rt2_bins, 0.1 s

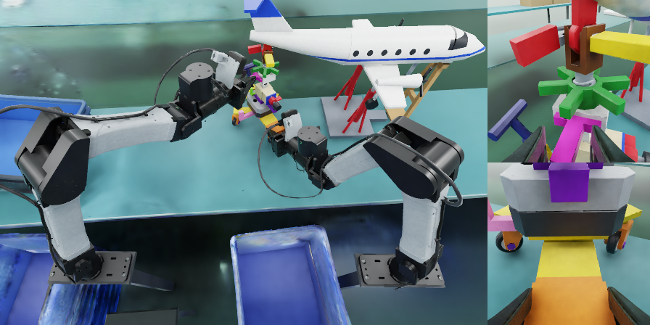R 412 -96 61, 84 47 -27, 49 -87 0, 50. L 456 -4 230, 75 -65 -14, -65 -76 0, 32. Camera -85 -3 714, 49 1 -87, 1 -100 -1

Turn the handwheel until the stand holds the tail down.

0 128 128 128 128 128 128 157 129 129 128 128 128 126 171
